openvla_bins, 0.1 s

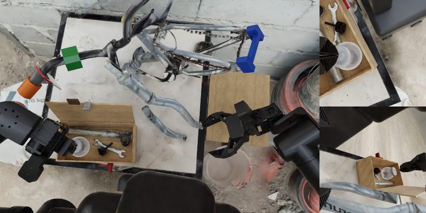R 140 113 862, -84 37 40, -12 -84 53, 94. L -306 134 911, -1 23 97, -85 -51 11, 0. Camera 1051, 0 -22 -98

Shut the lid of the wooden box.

128 128 128 128 128 128 255 132 113 119 137 129 118 0
